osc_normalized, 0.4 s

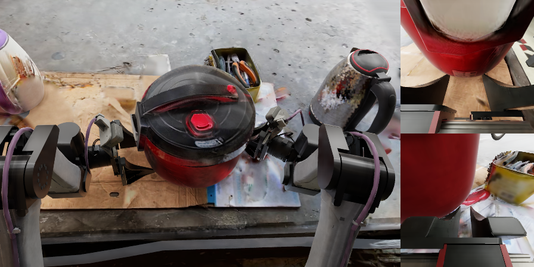R 467 -183 31, 58 81 -4, 81 -58 -3, 24. L 404 76 32, 22 -97 -4, -97 -22 3, 87. Camera -3 2 710, 58 -9 -81, -5 -100 7

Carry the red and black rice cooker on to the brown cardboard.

[0.001, -0.001, 0.000, 0.000, 0.000, 0.000, 0.42, 0.000, 0.001, -0.002, 0.000, 0.000, 0.000, -1.00]
